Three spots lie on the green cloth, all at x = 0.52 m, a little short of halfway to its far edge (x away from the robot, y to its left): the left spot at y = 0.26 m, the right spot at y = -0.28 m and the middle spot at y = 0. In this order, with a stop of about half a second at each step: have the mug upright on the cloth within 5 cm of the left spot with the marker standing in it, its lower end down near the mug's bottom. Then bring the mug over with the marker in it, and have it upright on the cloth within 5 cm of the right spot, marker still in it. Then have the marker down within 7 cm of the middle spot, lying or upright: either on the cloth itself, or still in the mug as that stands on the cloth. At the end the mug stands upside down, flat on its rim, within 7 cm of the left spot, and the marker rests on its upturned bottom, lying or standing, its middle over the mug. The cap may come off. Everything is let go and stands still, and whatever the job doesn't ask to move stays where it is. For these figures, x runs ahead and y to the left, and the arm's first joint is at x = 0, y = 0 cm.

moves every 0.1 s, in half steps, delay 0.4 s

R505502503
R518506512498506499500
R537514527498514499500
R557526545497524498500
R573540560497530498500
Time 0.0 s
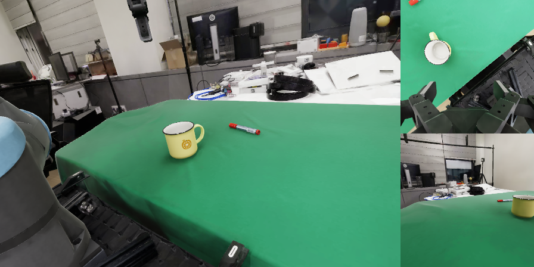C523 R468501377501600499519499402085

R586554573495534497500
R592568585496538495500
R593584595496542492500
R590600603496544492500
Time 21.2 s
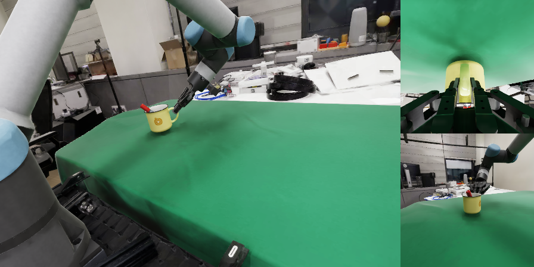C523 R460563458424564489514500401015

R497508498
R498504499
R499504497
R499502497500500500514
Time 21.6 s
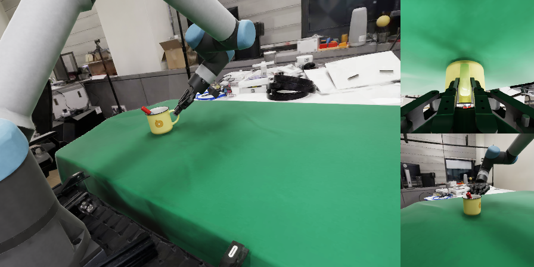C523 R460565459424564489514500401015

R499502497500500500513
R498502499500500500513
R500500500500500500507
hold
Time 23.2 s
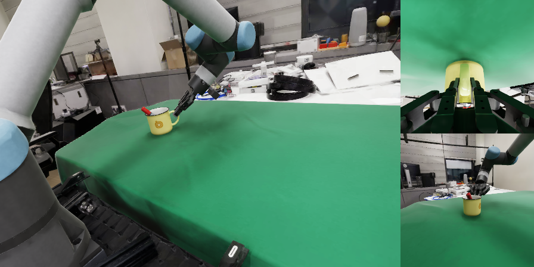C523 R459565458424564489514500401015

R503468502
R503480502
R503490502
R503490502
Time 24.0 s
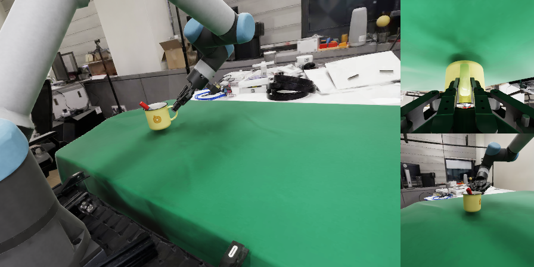C523 R459560458424564489515500401015

hold
R512500496498502499490
R547502483498512499490
R600502465500524500490
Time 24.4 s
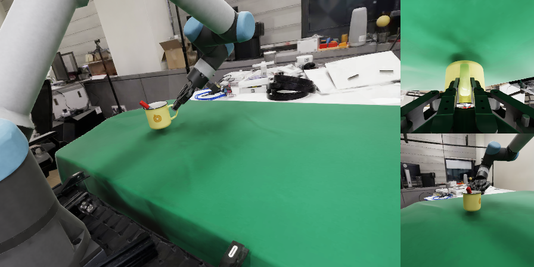C523 R460559458424564489514501401015

R650502441500538500490
R688502416500548500490
R713504384500556500490
R726504354500562500490
R728504325500566500490
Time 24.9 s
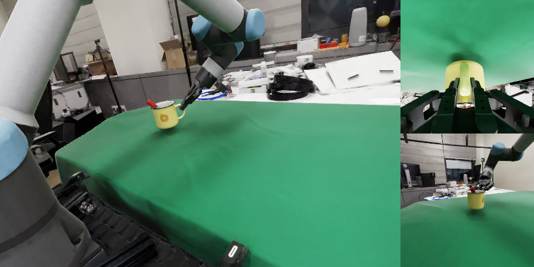C523 R471559454424564496505500400015

R716504300499568502490
R698504283499568502490
R671504275499566502490
R644504279500562500490
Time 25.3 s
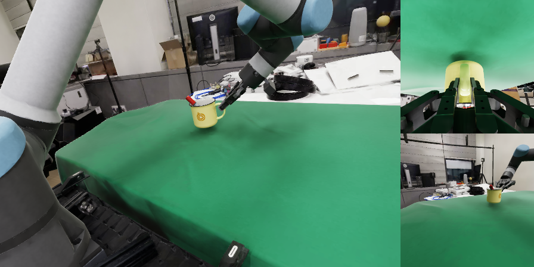C523 R509560433427565523470500405015

R611504295500554500490
R581502323500544500490
R553502362500534500490
R530502414500522500490
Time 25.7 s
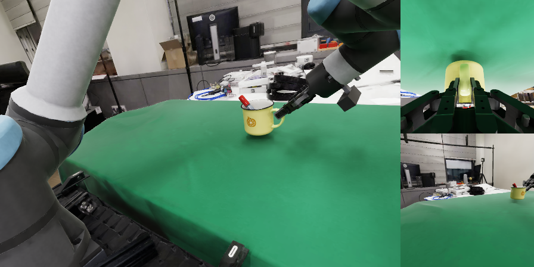C523 R544560394443564551433500425015

R513502463500510500490
R503500492
hold
hold
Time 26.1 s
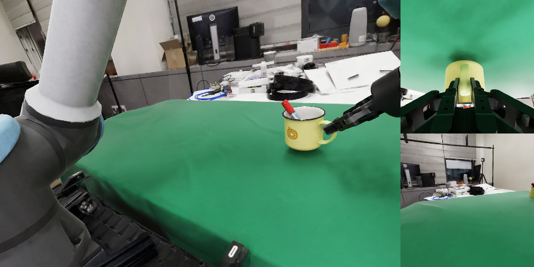C523 R559561364458564564416500446015

hold
R498514499
R498526499
R498528499
R499522502
R497516501
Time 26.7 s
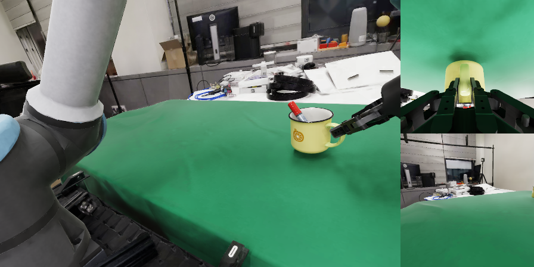C523 R560561361460564565415500448015

R497514501
R497512501
R497510501
R497508501501500503533
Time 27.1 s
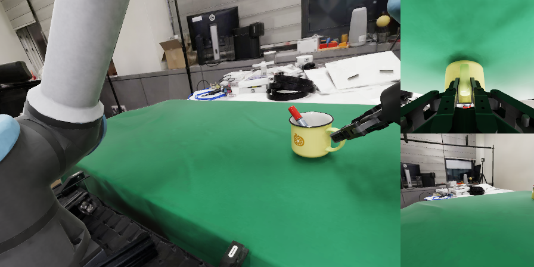C523 R560564361461565565415501448015

R497508501501500503533
R497508501501500503533
R500506500500500500525
R501492498500500500513
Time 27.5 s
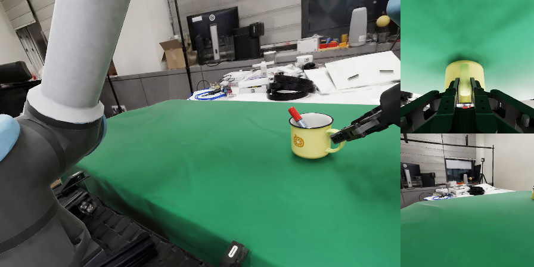C523 R560564361461565565415501448015

R501478498
R502466497
R502464497
R503462495
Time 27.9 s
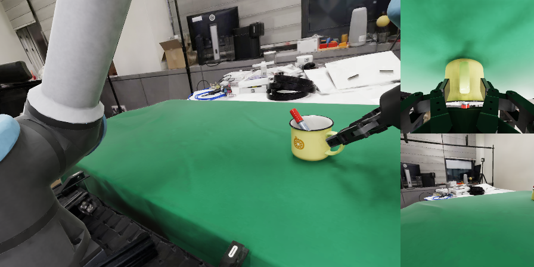C523 R560565361460564565415500448047

R503460495
R504460493
R503460495
R503470495
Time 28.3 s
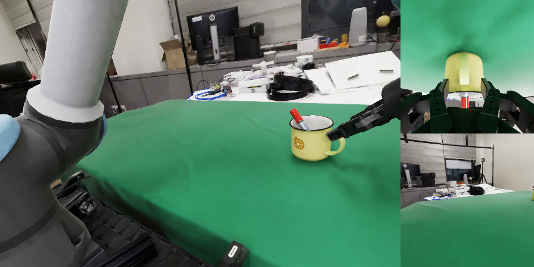C523 R560561361460564566415499448048

R504482498
R502492497
R502492497
R502492497
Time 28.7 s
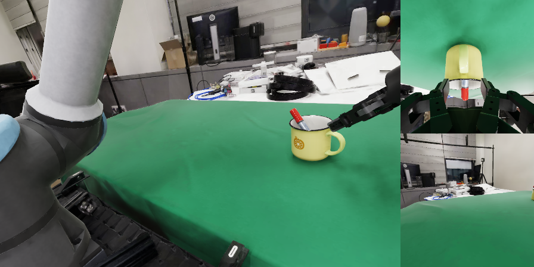C523 R560555360460564566415499448048

R501494498
R501496498
hold
hold
hold
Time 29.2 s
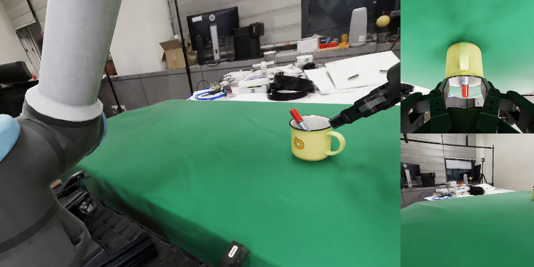C523 R560554360460564566415500448048

hold
R480486537
R439462606495500497500
R419454633493500496500
R443470590
R480492530
R498502503
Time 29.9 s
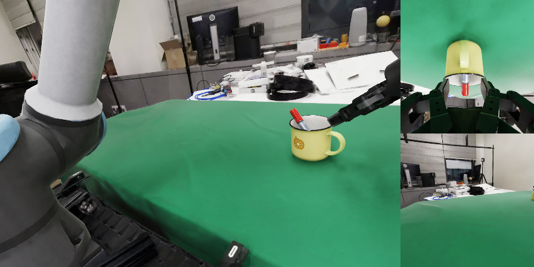C523 R558552364460565565415500448048

R498502503
hold
R498502503
hold
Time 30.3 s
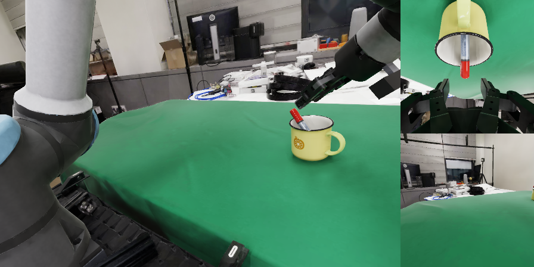C523 R550547377462567563415500448048

R494510508492500497500
R490518515486498493500
R488524521479498488500
R488524521485498490500
R490524519490500493500
R488524518
R491518513497500498500
R492514509
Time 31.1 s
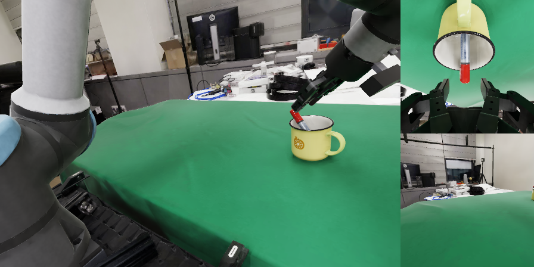C523 R548550380464574557415500447048

R493514507
R494510506500498500492
R498506503500498500492
R500504500499500502487
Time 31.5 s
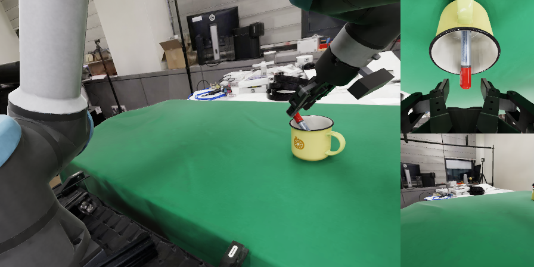C523 R547554383466577555415500447048

R500504500499500502495
R500504500499500502490
R500502500500500500495
R500498500500500500465
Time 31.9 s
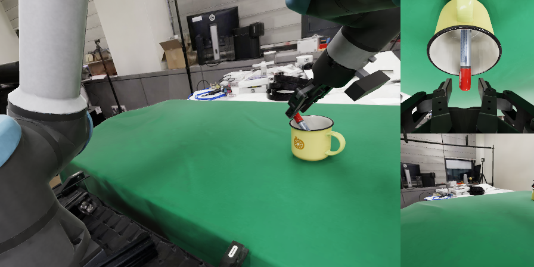C523 R546554384466577554415501447040

R500496500500500500470
R500490500500500500470
R501488498500500500483
R499478504500500500484
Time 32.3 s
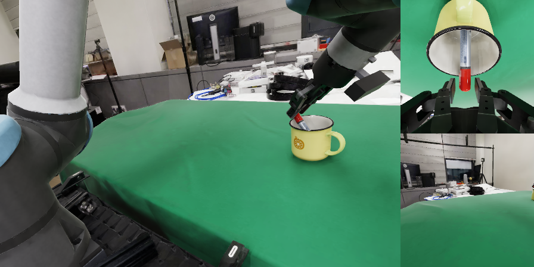C523 R546555384466577554415500447030

R497470508500500500484
R495464511
R495462511
R494462513498500496490
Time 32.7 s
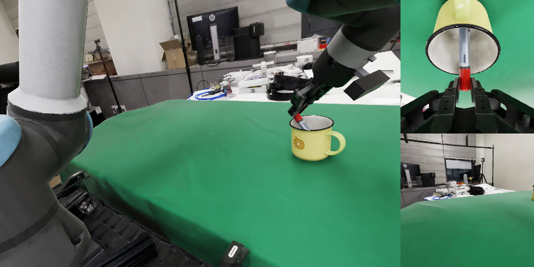C523 R546554384466577554415499447016

R494462513
R494464513496500495490
R495464511495500497490
R495464511490500493490
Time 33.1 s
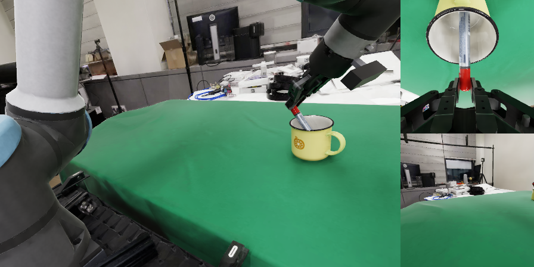C523 R545549386465577554415499447016

R495462511488500492490
R495464511488500490490
R493464510488500490490
R494464508479500484490
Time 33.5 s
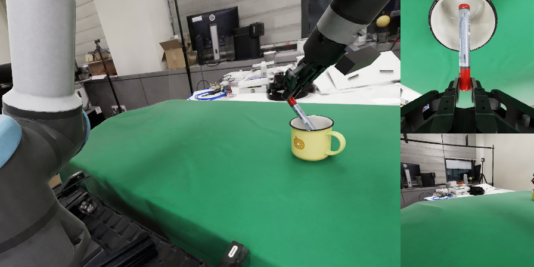C523 R543544388467579552415499447016

R496466507470500480490
R498474503463500476490
R499480502462500475490
R500482500462500475490
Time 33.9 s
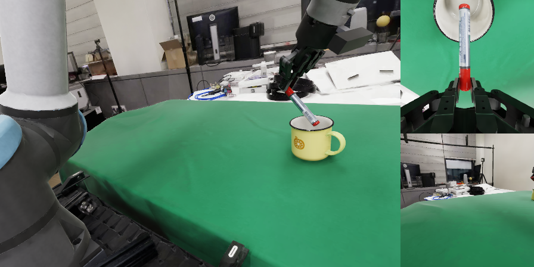C523 R543538390471585545415500447016

R498482499463502476490
R499484497463502476490
R499482497463500476490
R501488498477500485490
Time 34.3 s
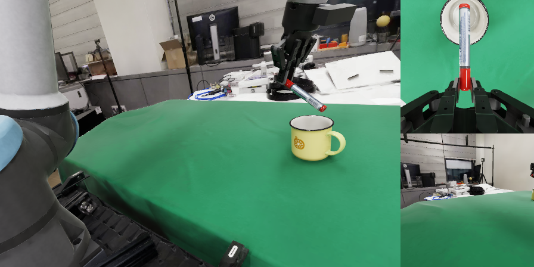C523 R542534390484596525416500446016

R500490500490500493490
R500494500
R500494500
R500494500
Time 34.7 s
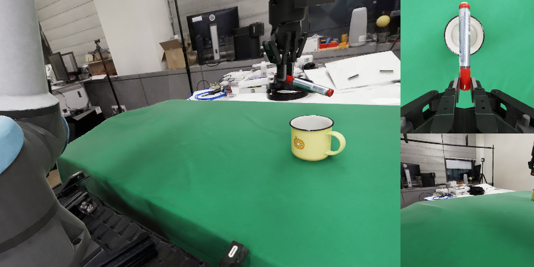C523 R542533390498600502415499447016

R500494500
R500496500
hold
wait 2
R490512515498498499490
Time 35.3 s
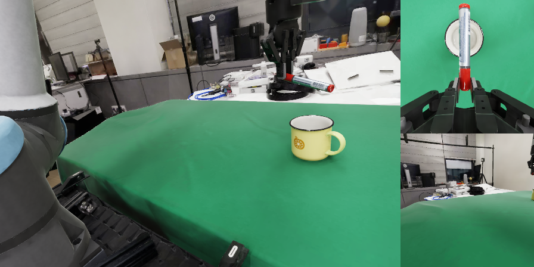C523 R542532390500600500415499447016

R456544555495492497490
R404590605491484496490
R351630639487478494490
R311652644484474492490
R288652628483474489490
R289638598486476488490
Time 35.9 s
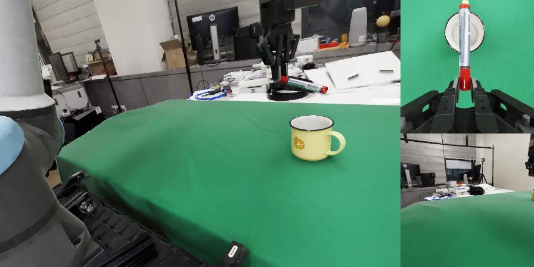C523 R538536396501600498417500445016

R319610563489480491490
R379574530494486494490
R443536510497494498490
R484514499
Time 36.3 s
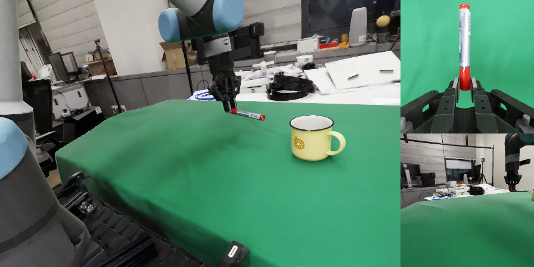C523 R510557418507599491425500434016

R496508495
R498508496
R498508496
R498506499
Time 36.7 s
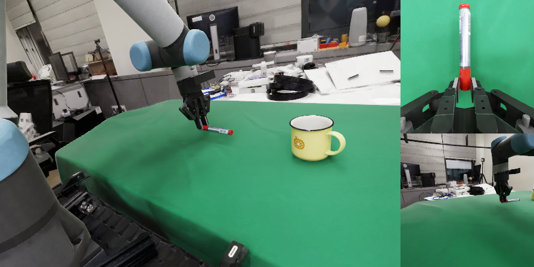C523 R485571427514598488432501427016

hold
hold
hold
hold
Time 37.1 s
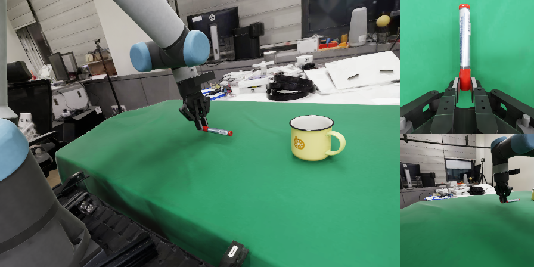C523 R485572427513598488432500427016

R500510500
R500518500
R500522500
R498516499
R498514499
R498512499
